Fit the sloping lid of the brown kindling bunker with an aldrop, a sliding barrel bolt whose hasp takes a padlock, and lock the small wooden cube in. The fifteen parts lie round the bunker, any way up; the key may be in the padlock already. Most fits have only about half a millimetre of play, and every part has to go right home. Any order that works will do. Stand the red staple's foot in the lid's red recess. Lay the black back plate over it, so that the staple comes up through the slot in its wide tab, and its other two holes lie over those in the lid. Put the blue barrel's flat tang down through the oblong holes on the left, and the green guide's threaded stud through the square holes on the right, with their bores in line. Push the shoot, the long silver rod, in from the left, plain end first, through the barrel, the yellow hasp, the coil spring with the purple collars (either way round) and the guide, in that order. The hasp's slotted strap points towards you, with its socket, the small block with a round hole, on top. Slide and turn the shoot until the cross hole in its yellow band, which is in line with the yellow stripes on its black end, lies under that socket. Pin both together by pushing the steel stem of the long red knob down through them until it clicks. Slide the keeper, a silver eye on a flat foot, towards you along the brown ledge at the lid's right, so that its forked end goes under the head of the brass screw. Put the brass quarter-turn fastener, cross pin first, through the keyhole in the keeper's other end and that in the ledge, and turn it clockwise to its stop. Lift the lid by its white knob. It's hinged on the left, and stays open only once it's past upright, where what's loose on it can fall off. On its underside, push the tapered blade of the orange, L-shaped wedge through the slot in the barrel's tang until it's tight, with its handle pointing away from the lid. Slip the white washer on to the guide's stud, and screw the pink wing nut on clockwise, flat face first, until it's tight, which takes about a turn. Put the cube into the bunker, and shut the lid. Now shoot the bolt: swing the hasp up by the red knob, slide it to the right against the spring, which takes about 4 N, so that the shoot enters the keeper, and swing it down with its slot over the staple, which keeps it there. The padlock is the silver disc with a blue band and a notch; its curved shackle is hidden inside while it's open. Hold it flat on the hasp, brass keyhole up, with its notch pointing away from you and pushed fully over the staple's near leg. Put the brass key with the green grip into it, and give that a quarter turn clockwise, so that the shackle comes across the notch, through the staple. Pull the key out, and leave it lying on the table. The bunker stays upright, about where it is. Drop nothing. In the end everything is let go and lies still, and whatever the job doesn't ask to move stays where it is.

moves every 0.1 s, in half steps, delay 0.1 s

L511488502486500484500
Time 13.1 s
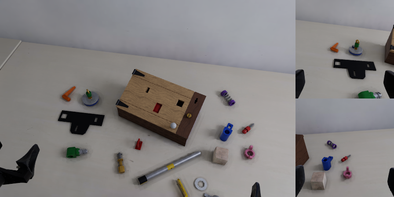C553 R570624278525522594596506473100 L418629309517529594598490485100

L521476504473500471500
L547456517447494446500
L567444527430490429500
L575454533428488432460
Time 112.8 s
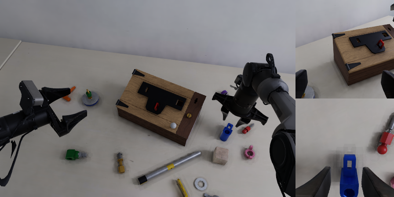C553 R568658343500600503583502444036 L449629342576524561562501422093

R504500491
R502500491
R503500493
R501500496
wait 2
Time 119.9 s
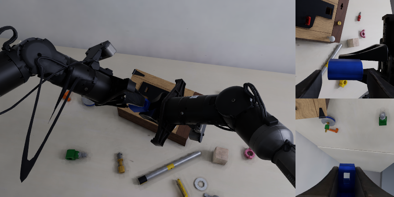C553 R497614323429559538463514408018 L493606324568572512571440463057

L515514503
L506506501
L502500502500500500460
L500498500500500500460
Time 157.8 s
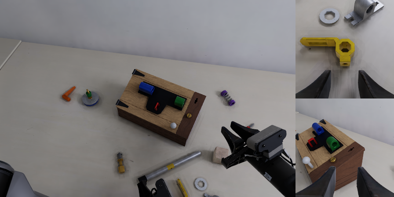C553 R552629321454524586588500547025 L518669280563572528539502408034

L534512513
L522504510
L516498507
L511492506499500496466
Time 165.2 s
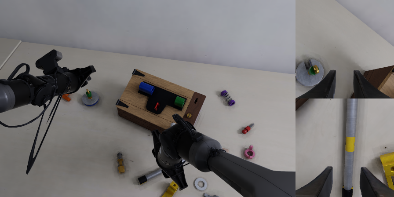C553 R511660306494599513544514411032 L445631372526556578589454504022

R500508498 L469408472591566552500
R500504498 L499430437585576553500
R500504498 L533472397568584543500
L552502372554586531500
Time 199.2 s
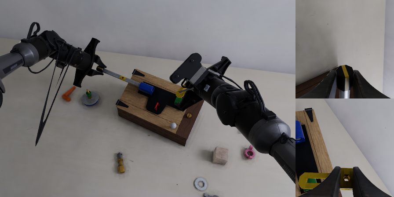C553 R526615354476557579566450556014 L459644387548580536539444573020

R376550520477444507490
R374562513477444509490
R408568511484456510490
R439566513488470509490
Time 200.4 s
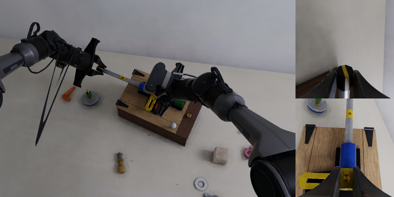C553 R504635358448565555542464583014 L459644387548580536539444573020

R506502507
R504502507
R501502506
hold
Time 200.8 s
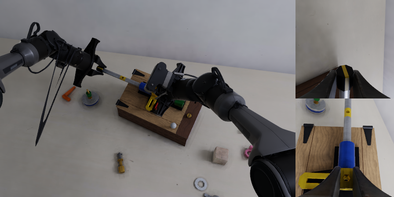C553 R505636359448565555544465583014 L459644387548580536539444573020

R500496502
R500494502
R500494502
R498496502
R498496500
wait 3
R498504502
R497512507
R498516509
R498520509
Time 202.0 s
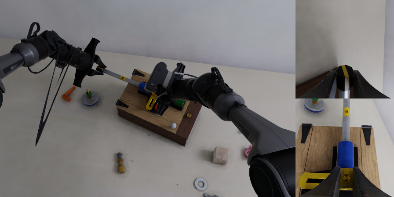C553 R505636360448564556544464582014 L459644387548580536539444573020

R497516505
R498510502
R500506500
hold
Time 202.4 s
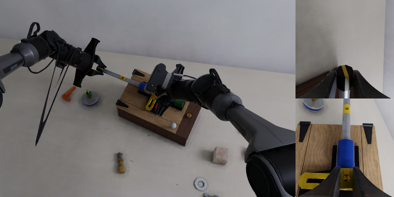C553 R504638360448565556544464582014 L459644387548580536539444573020

R500504500
R500504500
R500504498
hold
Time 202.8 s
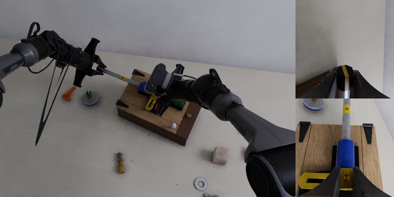C553 R504638361448565556544464582014 L459644387548580536539444573020

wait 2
R498504498
R498506498
R497506497
R497506497
R497506497
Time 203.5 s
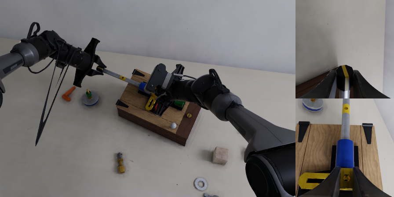C553 R504638361448564556544464582014 L459644387548580536539444573020

R497506495
R497506495
R497506495
R497506497
R499504496
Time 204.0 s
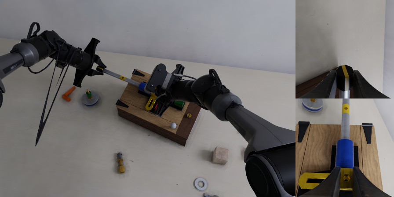C553 R504638361448564556545464582014 L459644387548580536539444573020

R500504498
R500504498
R500504498
R502504498
R502504498
R500504498
R500504498
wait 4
R499504496
R497506495
R497506497
R497504497
R498504498
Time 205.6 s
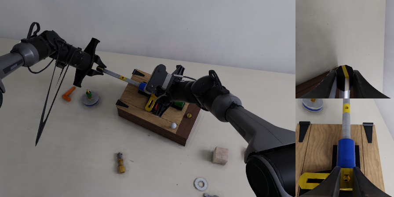C553 R504638360448564557545464582014 L459644387548580536539444573020

R498504498
R498504498
R498504498
R498504498
R498504498
R498504498
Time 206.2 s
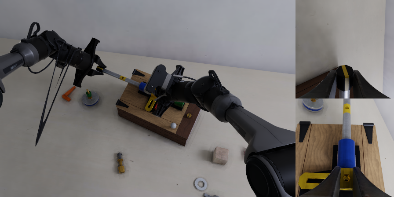C553 R504638360448564557545464582014 L459644387548580536539444573020

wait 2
L507498496
L515498493
L522498487
L527498484
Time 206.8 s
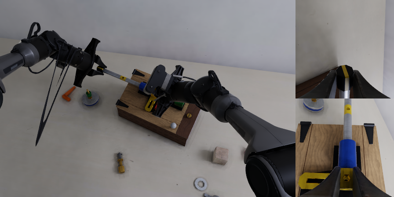C553 R504638360448564556545464582014 L460644387548580536539444573020

L520496488
L516496490
L514498491
L514498491
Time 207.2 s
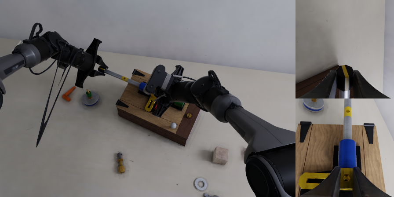C553 R504638360448564556545464582014 L461644386547580537539443572020

L514500491
L515498493
L515498493
L513500493
L513500493
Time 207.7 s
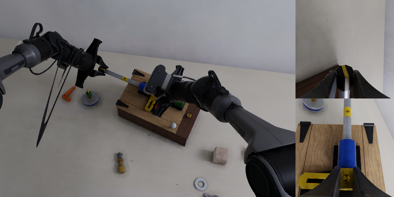C553 R504638360448564557545464582014 L462644386547580537539443572020

L507500496
hold
L494500501
L492500502
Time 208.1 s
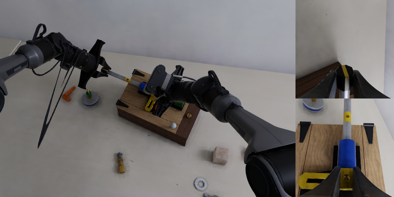C553 R504638360448564557545464582014 L464644385548580536540443572020

L493498504
L493498504
L494500501
L495498503
L495498503
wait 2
R500500500500498500514
R500500500500498500507
R512490491
R525470484
R528464478
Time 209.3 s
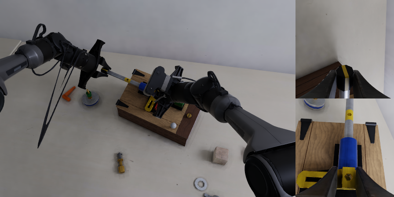C553 R505639359449565556543463582021 L464644385548580536540443572020

R527460474
R530438477501504506500
R532416477501504506500
R568420514501518512500
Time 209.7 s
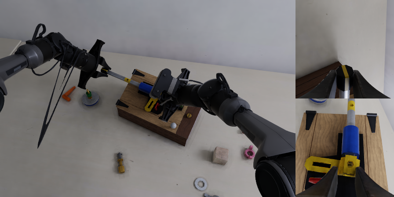C553 R509637355449567555543465583021 L463644385548580536540444572020

R608432555501532516500
R642454582500546520522
R656470589498550521522
R659496576494550522512
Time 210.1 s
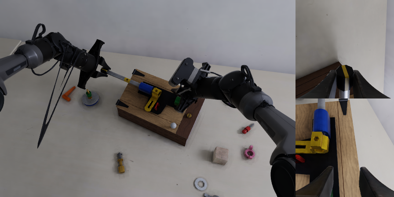C553 R528635363456566561560472575041 L463644385548580536540444573020

R659508566492548522500
R656526550490546522500
R652534539490546522500
R643542527489546523500
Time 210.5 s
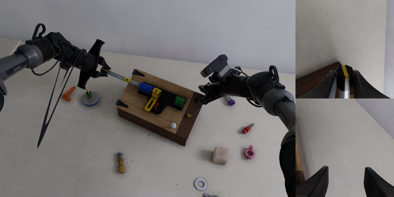C553 R554646371466569564579484559042 L463644385548580536540444572020

R637546520489544523500
R612540517494536520500
R590534520497530517500
R547518527504518511500
